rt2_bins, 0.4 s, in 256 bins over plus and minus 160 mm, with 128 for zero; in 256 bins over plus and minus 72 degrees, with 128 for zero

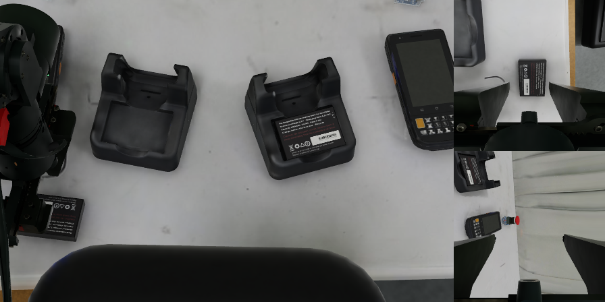R 349 -222 219, 92 33 -23, 26 -4 97, 83. L 398 201 48, 1 -2 -100, -99 12 -2, 59. Camera -9 4 849, 50 1 -87, 2 -100 0

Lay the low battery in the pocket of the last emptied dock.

0 128 128 128 128 128 128 1 128 128 121 128 128 128 76
